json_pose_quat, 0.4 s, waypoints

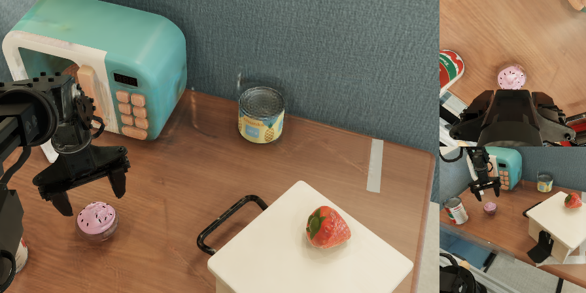R 279 113 88, 0 -1 -100, 73 -68 0, 48. Camera 10 -153 596, 59 24 -77, 38 -93 0
{"arm": {"position": [0.279, 0.113, 0.088], "rotation": [0.004, 0.917, 0.400, -0.003], "gripper": 0.048}}

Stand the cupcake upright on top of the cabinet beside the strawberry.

{"arm": {"position": [0.281, 0.118, 0.044], "rotation": [0.003, 0.917, 0.400, -0.005]}}
